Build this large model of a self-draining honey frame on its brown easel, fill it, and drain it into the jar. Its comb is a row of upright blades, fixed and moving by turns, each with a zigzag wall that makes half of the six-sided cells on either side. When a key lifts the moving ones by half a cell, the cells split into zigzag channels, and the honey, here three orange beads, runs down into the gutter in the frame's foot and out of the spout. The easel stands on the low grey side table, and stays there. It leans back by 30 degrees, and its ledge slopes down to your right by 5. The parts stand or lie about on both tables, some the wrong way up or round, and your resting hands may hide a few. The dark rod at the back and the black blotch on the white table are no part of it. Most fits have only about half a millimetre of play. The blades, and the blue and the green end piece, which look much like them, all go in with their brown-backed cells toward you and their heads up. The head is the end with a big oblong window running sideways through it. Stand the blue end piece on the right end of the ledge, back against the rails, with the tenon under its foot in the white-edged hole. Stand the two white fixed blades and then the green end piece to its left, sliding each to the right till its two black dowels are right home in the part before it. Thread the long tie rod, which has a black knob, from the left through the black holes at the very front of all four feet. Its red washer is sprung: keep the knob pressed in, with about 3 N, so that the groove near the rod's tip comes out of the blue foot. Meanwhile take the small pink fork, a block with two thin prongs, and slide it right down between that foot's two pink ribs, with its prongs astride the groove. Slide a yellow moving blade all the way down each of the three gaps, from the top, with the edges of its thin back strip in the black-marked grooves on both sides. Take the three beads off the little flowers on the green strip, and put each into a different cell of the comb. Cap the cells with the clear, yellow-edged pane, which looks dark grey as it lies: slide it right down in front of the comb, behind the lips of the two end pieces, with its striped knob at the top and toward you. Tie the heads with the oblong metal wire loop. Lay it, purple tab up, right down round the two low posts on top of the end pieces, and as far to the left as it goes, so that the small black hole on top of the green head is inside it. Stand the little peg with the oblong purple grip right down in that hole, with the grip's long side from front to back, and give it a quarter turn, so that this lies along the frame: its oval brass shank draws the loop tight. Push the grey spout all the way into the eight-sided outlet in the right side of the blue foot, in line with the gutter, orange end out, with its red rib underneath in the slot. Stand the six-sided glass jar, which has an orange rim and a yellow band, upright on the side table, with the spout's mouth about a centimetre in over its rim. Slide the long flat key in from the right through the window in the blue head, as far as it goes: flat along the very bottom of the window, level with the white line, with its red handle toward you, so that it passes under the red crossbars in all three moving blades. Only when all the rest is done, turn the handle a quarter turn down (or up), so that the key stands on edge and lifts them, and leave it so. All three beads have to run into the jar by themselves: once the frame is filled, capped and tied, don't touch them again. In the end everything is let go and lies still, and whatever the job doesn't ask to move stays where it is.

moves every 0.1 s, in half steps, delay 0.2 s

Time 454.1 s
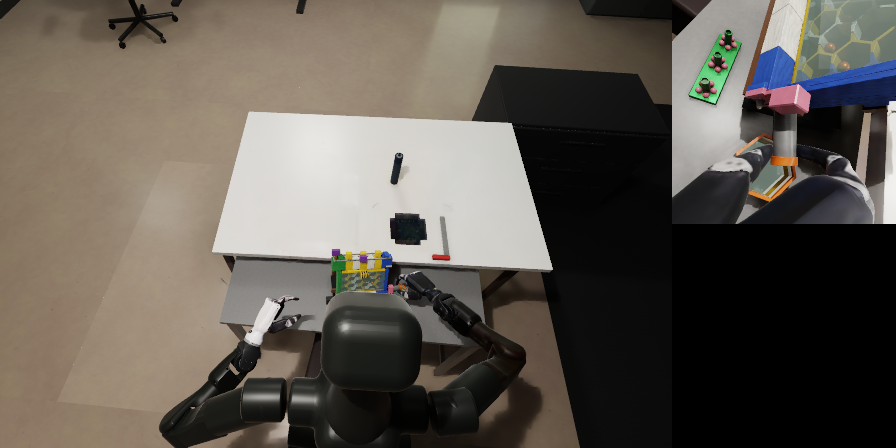C558 R565825377434574510474465590018e629773303 L477777340592521532487438577044e404783259

R488500497
R486500497
R486500497
R486500497
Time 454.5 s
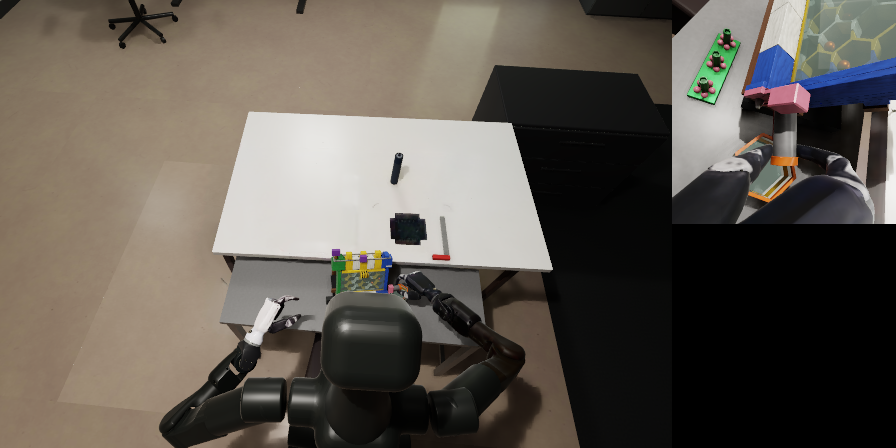C558 R565825377433574510474465590018e629773304 L477777340592521532487438577044e404783259

R488500497
R486500497
R486502497
R486502497
R484500495
R484500495
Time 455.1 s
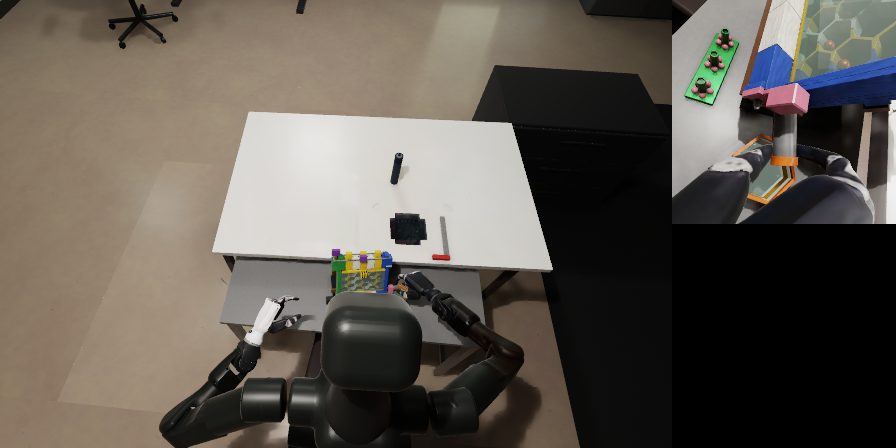C558 R565826377433574510475465590018e628774304 L477777340592521532487438577044e404783259

R484500495
R484500495
R484500495
R486498495
R485498493
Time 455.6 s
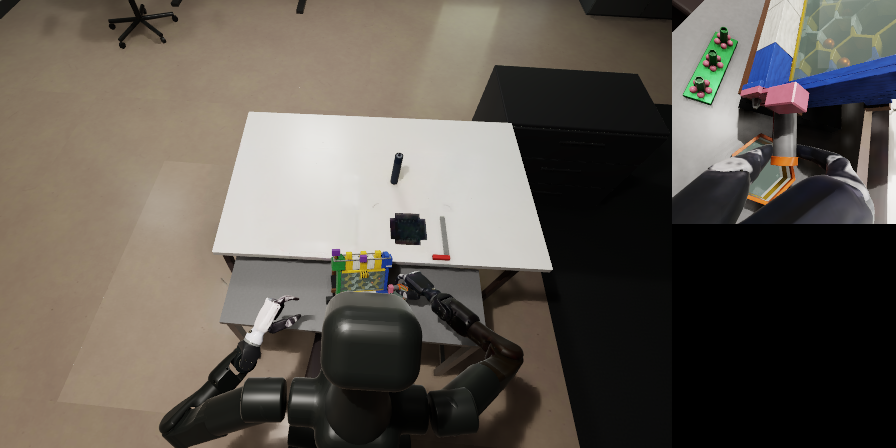C558 R565826377434574510475465590018e628774304 L477777340592521532487438577044e404783259

R485498493
R486498495
R486498495
R489498493
R493498490500498500490
R493498488
R493498486
R495500486
R495500486
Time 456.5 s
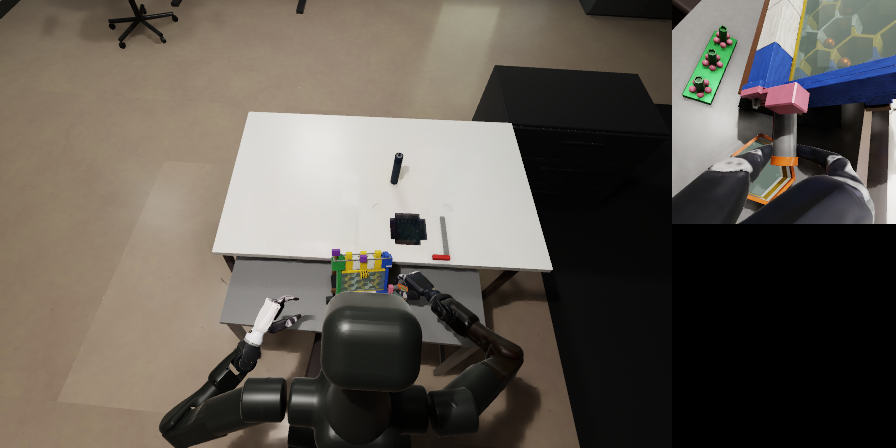C558 R565826377434574511475465590018e628774304 L477777340592521532487438577044e404783259

R495500488
R495500490
R495500492
R495500492
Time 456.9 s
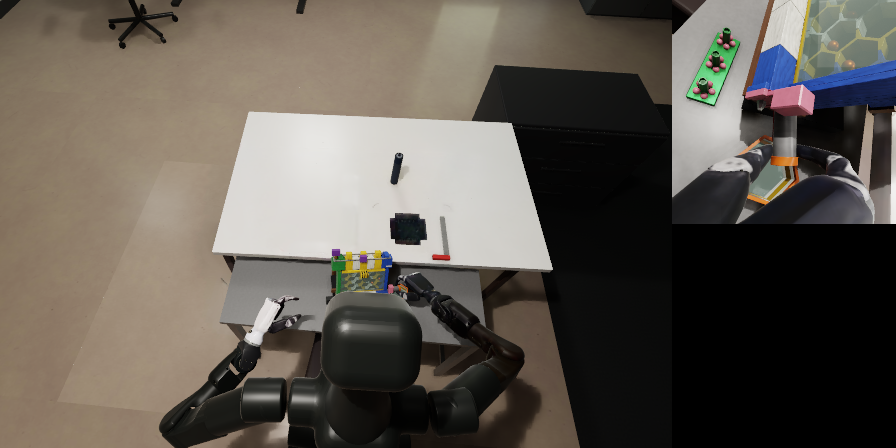C558 R565826376434574511475465590018e629774303 L477777340592521532487438577044e404783259

R495500492
R495500492
R496500494
R496500494
R493500492
R491502493
R491502493
R491502491
R489504491
R489504491
R489504493
R488504497
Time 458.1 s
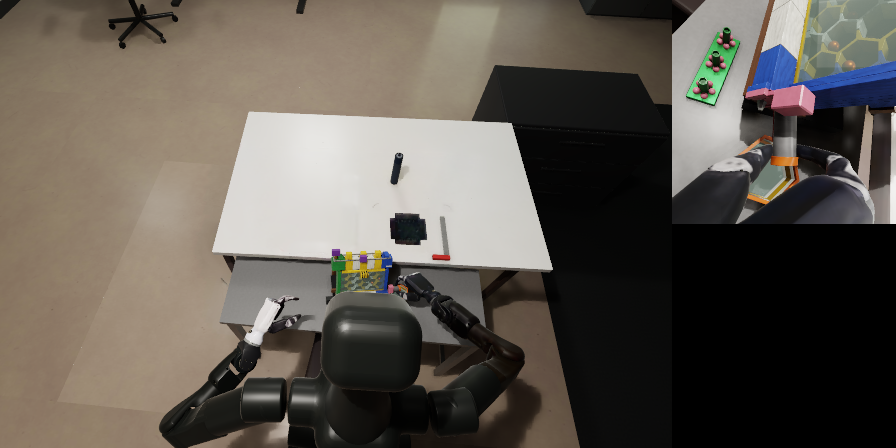C558 R565826376434574511475464590018e629774303 L477777340592521532487438577045e404783259

R488504497
R488504497
R488502499
R488502501
R488502501
R490502499
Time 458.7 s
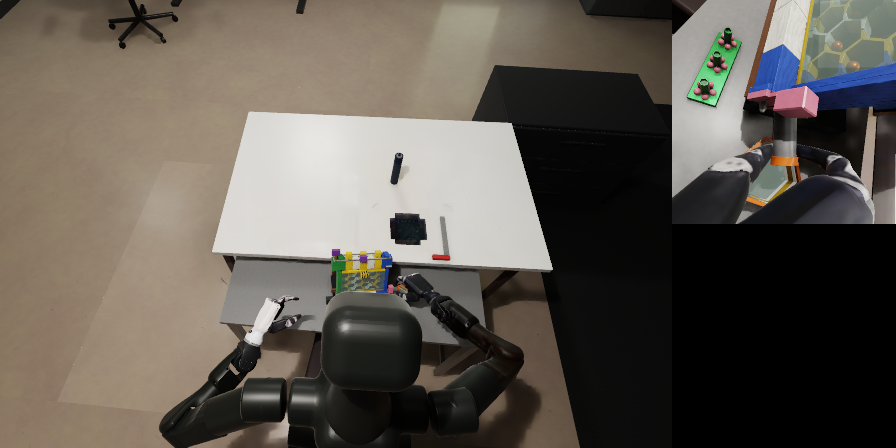C558 R564827376434574511475465590018e628774303 L477777340592521532487438577045e404783259

R490502499
R490502499
R490502497
R490502497
R490502499
R490502499
R490498499
R490494499500500498490
R490494497500504496490
R490494495500508498490
R485496493500510500490
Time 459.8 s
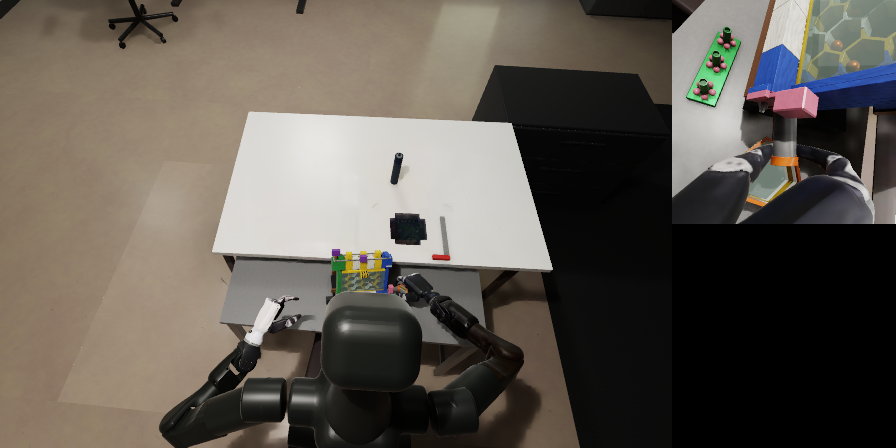C558 R564826376436576512476465591018e628774303 L477777340592521532487438577045e404783259

R486494495500510500490
R486494495500510500490
R486494495500510498490
R484494495500510500490
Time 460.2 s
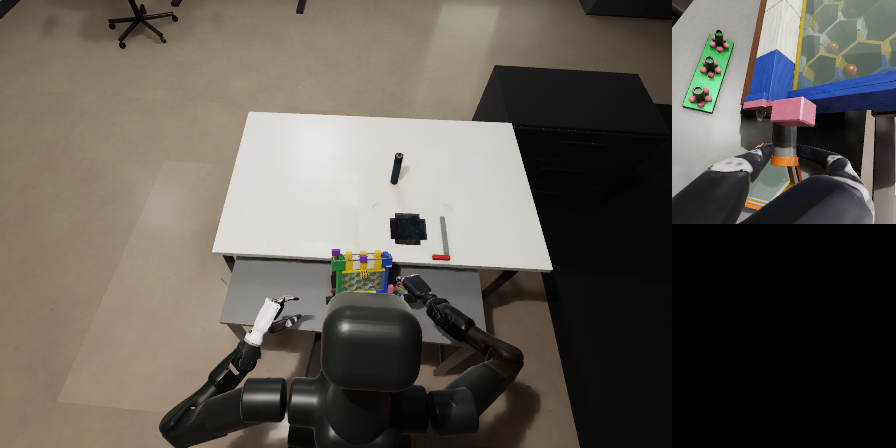C558 R563826375439577516482466592018e628776302 L477777340592521532487438577045e404783259

R484494495500508500490
R482496495
R482496493498498502490
R486496495e493514492
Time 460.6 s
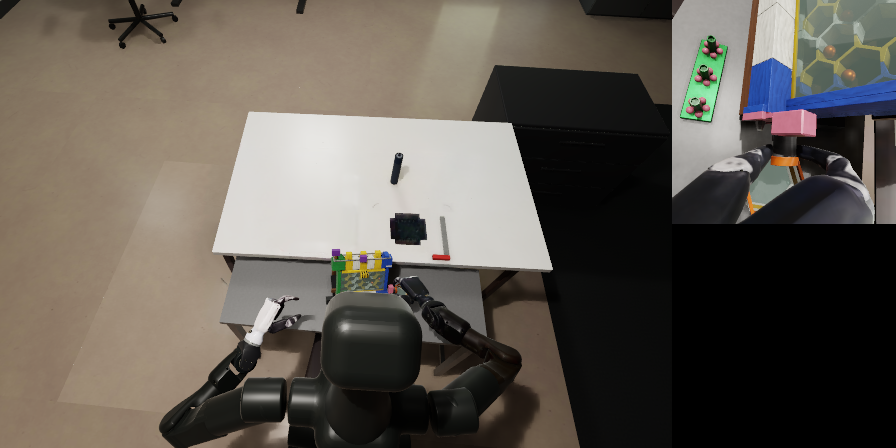C558 R561826374441578520487467593018e627777301 L477777340592521532487438577045e404783259

R486496495e491514493
R485498493
R486498495
R486496497
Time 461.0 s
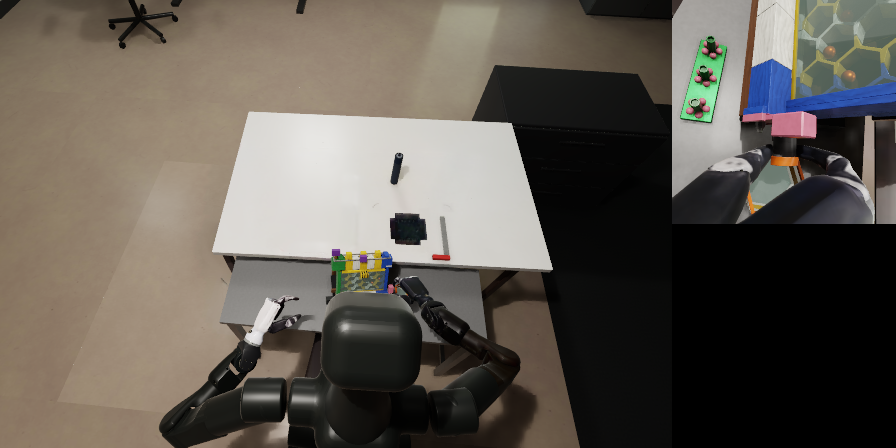C558 R561826374441579520487467593018e627778300 L477777340592521532487438577045e404783259

R486496497
R486496497
R486496495
R486496497500498502518
R486496497500498502518
R486496495500498504513
hold
R504502504
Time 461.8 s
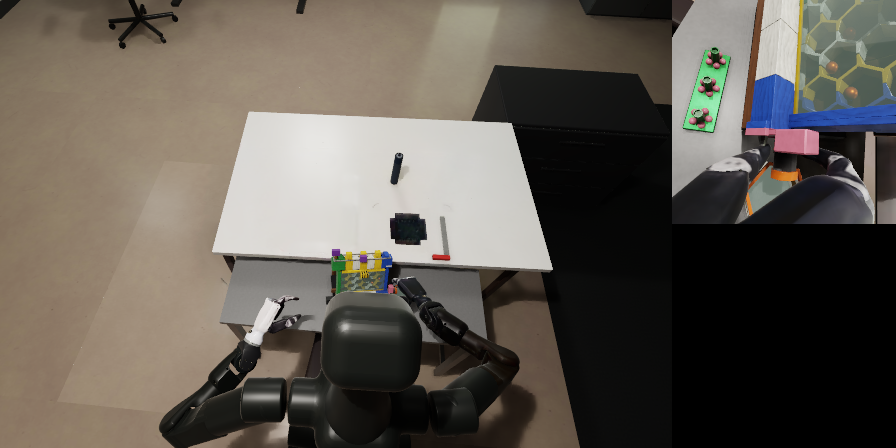C558 R559825373440578519485466593024e626779300 L477777340592521532487438577045e404783259

R502502502
R504502502
R504500502
hold
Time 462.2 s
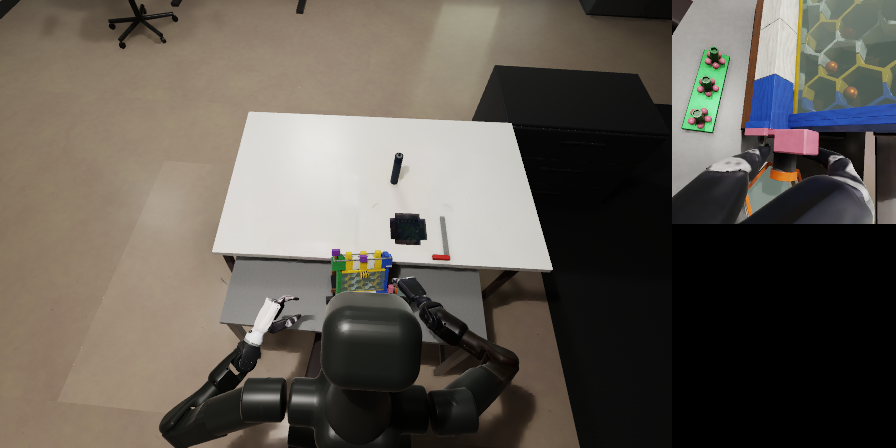C558 R559825373440577519486466593025e627779300 L477777340592521532487438577045e404783259

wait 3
R518494501
R532486502
R548476505
R561470508
R557468516499504482500
R550466523498506470500
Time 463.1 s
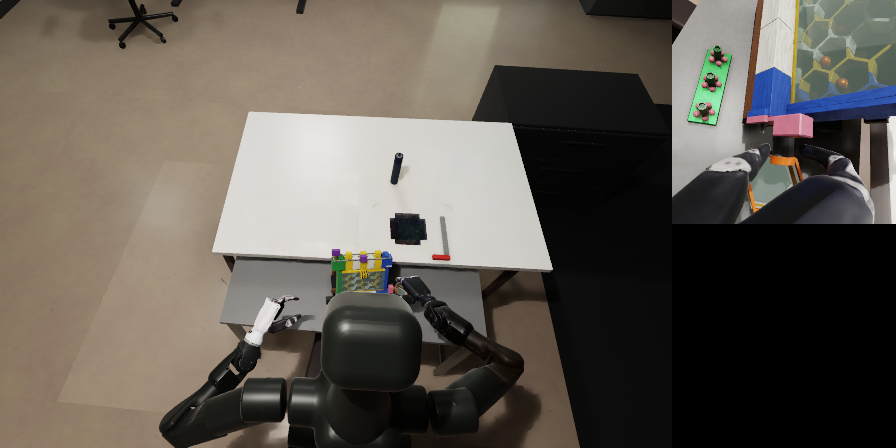C558 R564822374438576518486467593025e629776299 L477777340592521532487438577045e404783259

R538456535500506464507
R533450544499504460507e443576492
R516480527492510470505
R495504510486506471500
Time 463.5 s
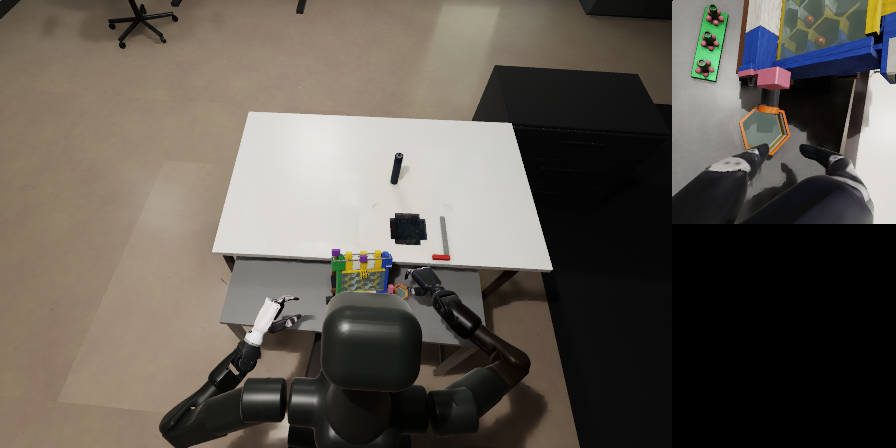C558 R577811383463590523484470594028e629776300 L477777340592521532487438577045e404783259

R508482530494506466500e453514545
R515470543498508468500
R515474543496506466500
R519474543498506464500
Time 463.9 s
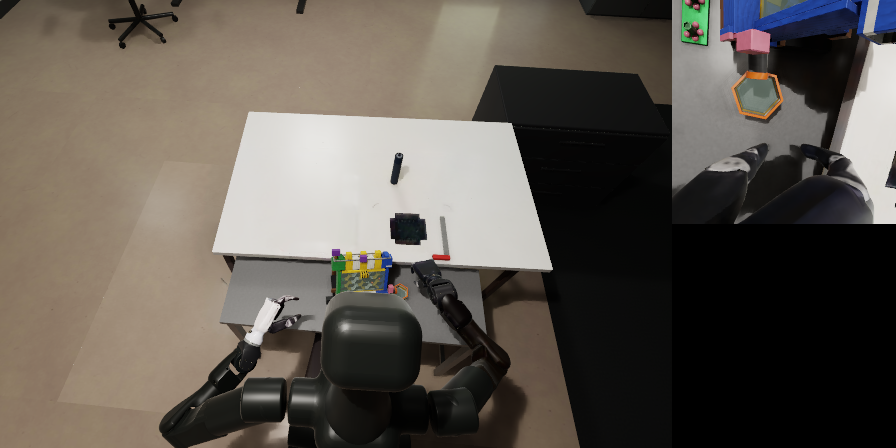C558 R580813384486598514483484597028e620781306 L477777340592521532487438577045e404783259

R521472549500508464500e462482555
R523478547497508462500e455488551
R517486541496506464500
R515490541496506464500
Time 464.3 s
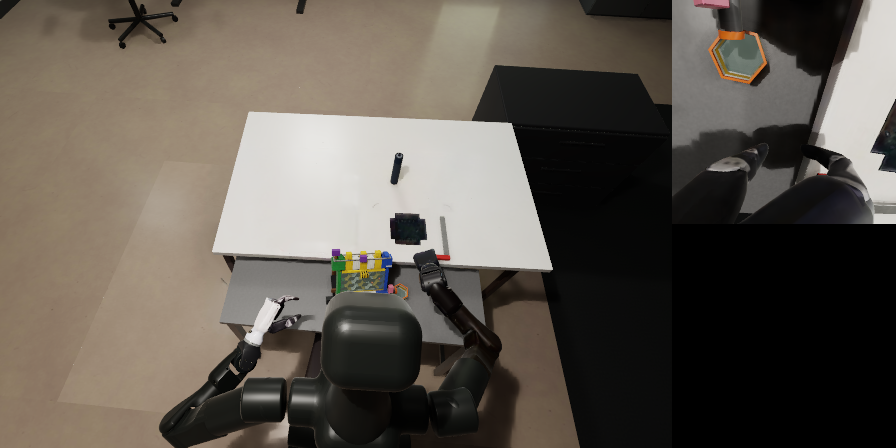C558 R587810391514598510485492599028e614777316 L477777340592521532487438577045e404783259

R521490543495506462500
R523490543495506462500e444496538
R525494542497508462500e438504532
R512510533494508468500
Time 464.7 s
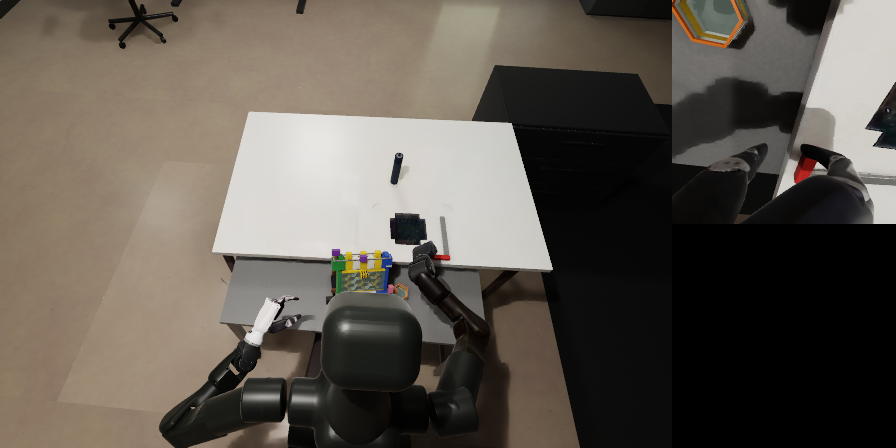C558 R593809399541591505488499599029e606775324 L477777340592521532487438577045e404783259

R499508522495502478500
R505504518499502486500
R511502517501502488500e472512502
R515508511499502490500e472518498
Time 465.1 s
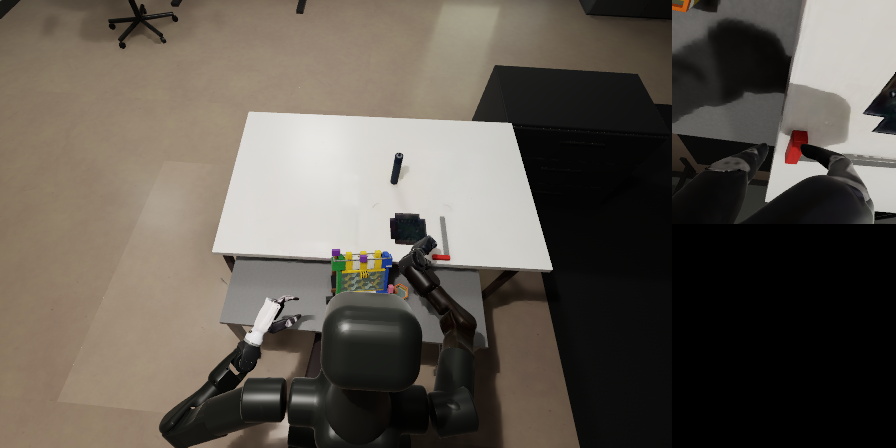C558 R595812403555583501492504600029e598775328 L477777340592521532487438577045e404783259

R504518506498500494500
R504518502497500492500
R510512505499502492500
R513508507499502492500
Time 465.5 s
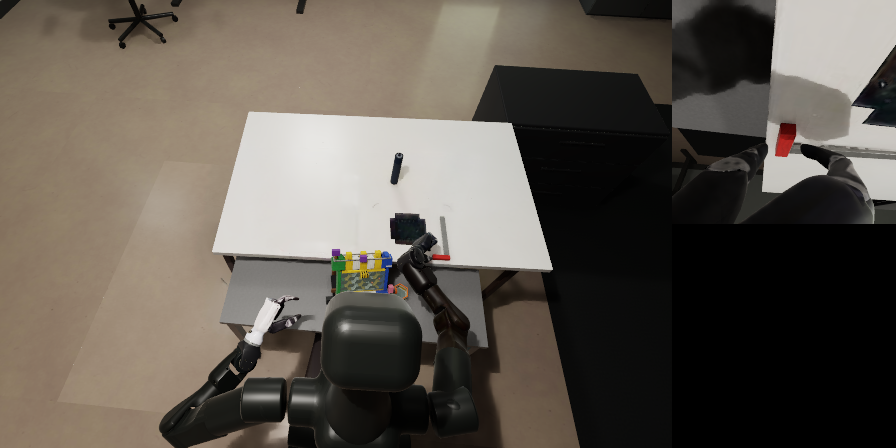C558 R597813405560580501493505600029e594776328 L477777340592521532487438577045e404783259

R513506507499502492500e480510499
R506500506e484510497
R496506498
hold
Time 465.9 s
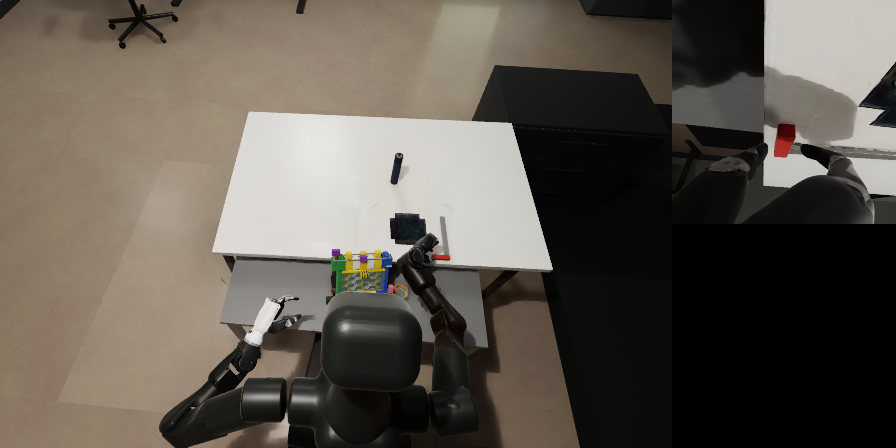C558 R599814407563578500494505600029e592777328 L477777340592521532487438577045e404783259

hold
R504496502
R504496502
R504496502
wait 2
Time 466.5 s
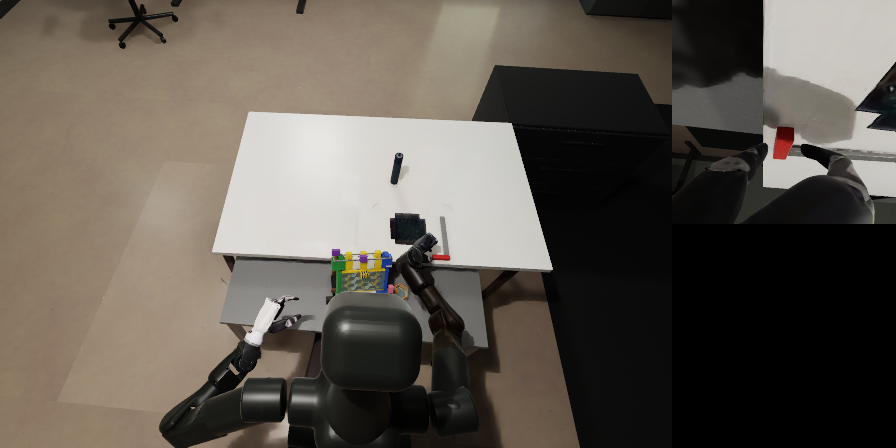C558 R598814406563578500494505600029e591778328 L477777340592521532487438577045e404783259

R512506499
R520514499502502498500
R520512499
R520514497
R518512499
